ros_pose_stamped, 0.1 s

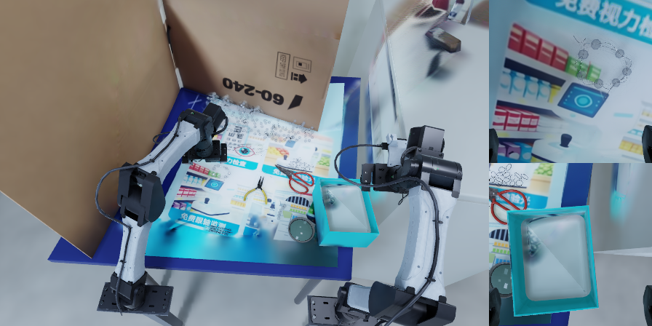R 275 -358 304, 48 -2 -88, -1 -100 2, 98. L 426 143 128, 18 3 -98, 12 -99 -1, 98. Camera -154 -13 972, 57 2 -82, 6 -100 1
right_pose: {position: {x: 0.2749, y: -0.3578, z: 0.3040}, orientation: {x: 0.969, y: -0.004, z: 0.247, w: 0.011}}
right_gripper: {position: 0.0982}
left_pose: {position: {x: 0.4261, y: 0.1426, z: 0.1283}, orientation: {x: -0.994, y: -0.057, z: -0.090, w: 0.009}}
left_gripper: {position: 0.0982}

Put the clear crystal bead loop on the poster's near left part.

left_pose: {position: {x: 0.4484, y: 0.1165, z: 0.0869}, orientation: {x: -0.995, y: -0.083, z: -0.047, w: 0.005}}
